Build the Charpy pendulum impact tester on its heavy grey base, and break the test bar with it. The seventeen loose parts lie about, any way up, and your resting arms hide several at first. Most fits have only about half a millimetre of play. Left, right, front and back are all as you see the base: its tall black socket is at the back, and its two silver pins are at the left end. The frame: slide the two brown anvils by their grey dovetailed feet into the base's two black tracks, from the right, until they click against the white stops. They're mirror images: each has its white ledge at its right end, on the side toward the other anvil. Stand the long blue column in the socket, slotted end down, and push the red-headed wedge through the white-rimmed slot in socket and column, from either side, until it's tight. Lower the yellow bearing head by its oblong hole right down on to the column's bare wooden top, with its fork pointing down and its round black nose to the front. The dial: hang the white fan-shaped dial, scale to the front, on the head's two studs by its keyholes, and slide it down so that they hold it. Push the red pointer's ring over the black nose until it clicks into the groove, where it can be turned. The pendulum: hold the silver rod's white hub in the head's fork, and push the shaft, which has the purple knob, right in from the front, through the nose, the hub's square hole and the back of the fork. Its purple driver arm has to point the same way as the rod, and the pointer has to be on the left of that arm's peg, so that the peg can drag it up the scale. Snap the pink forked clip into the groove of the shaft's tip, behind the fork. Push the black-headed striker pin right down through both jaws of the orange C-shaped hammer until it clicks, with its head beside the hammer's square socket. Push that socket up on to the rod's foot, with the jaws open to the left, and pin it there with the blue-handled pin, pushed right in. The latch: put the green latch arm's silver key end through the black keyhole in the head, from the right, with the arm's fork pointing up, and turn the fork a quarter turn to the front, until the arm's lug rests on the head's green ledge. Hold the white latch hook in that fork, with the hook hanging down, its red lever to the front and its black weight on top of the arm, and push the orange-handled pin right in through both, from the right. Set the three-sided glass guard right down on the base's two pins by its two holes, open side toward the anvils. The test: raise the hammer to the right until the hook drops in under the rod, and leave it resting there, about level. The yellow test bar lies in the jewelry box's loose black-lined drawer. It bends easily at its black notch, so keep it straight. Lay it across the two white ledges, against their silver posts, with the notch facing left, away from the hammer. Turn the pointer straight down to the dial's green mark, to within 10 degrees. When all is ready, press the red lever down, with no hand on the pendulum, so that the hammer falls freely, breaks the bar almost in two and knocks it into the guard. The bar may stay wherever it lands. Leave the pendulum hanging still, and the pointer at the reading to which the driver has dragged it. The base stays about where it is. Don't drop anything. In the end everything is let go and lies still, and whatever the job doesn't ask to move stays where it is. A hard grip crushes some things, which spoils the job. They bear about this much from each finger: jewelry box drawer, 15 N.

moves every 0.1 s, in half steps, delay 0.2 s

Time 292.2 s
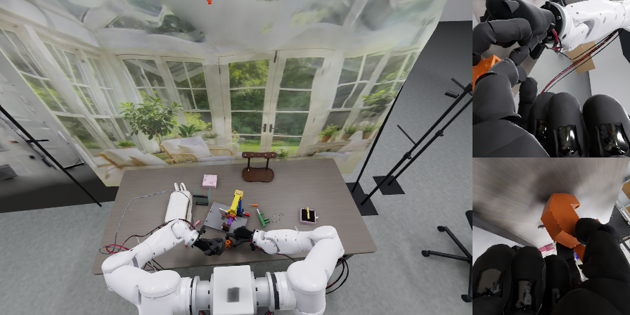C549 R481804355427549452555499416016e586725328 L473789350573546550555504416013e379725304

L500506498
L500506498
L500508498
L500508498
L500510498
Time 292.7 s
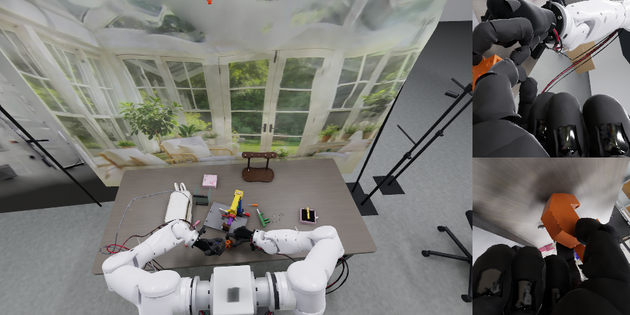C549 R481804355427549452555499416016e586725328 L474789350573546550555504416013e379725304

L502512500
L502512500
L502510500
L500510500
L500510500
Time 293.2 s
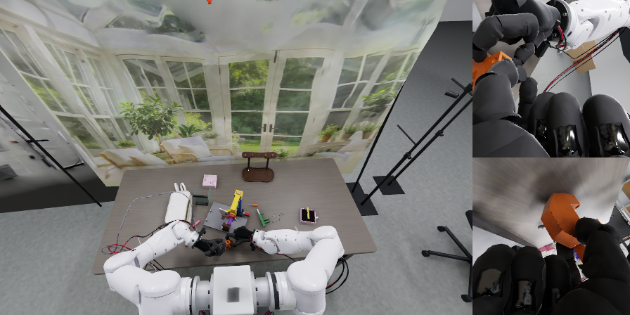C549 R481804355427549452555499416016e586725328 L473792350573546550555504416013e380726304

L500510500
L500510500
L500510498
L500508498
L500506498
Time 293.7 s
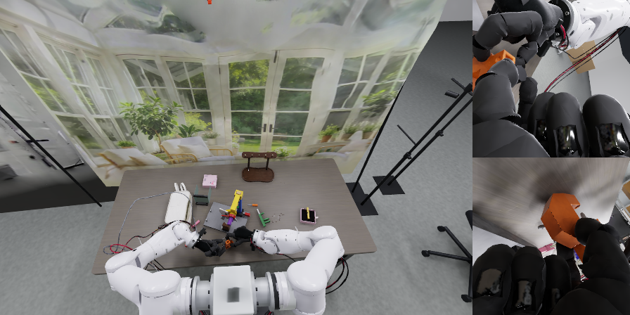C549 R481804355427549452555499416016e586725328 L474793350574546550555504416013e381727305

L500506500
L500508500
L498506498
L498506498
L500506500
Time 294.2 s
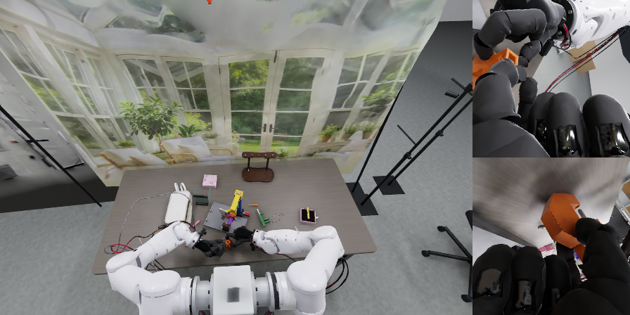C549 R481804355427549452555499416016e586725328 L474794350573546550555504416013e381728305

L500508500
L498508498
L498506498
L498506498
L500508500
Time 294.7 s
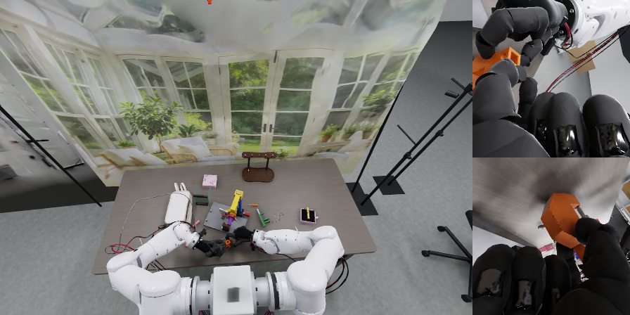C549 R481804355427549452555499416016e586725328 L474795350573546550555504416013e382728305

L500510500
L498512498
L498512498
L498512498
L498510500
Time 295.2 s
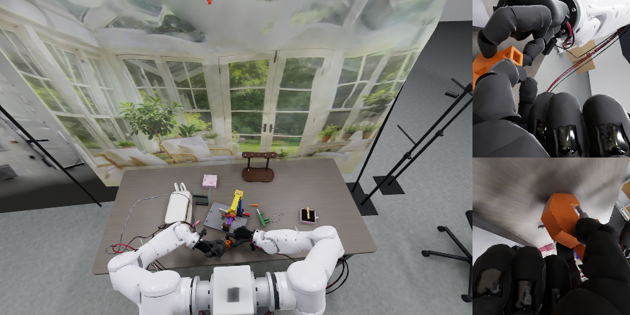C549 R481804355427549452555499416016e586725328 L474796350574545550555504416013e382729305

L498510500
L498510500
L498508500
L498508498
L498508498e504510494
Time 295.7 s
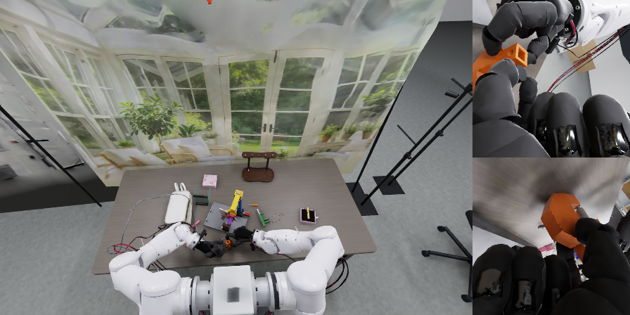C549 R481804355427549452555499416016e586725328 L474798350574546550555504416013e383729305

L498508500e506512494
L498508500
L498508500
L500500500
L500500500500500500491
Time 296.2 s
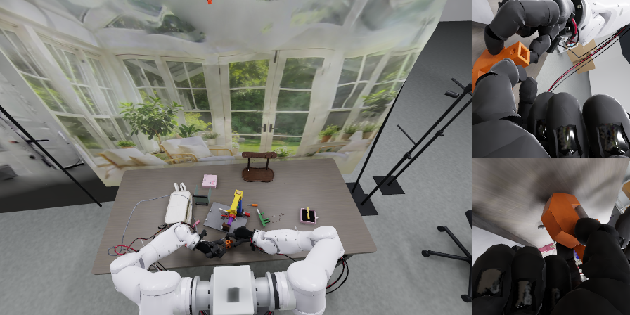C549 R481804355427549452555499416016e586725328 L474799350574545550555504416012e384731305

hold
hold
hold
hold
L500500500500500500519
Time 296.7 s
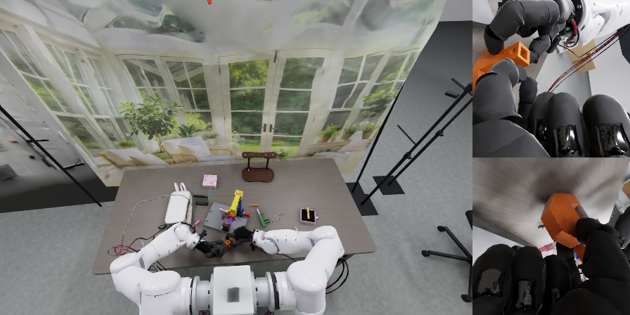C549 R481804355427549452555499416016e586725328 L474799350574545550555504416012e384731304

L500500500500500500519
L500500500500500500512
hold
hold
hold
hold
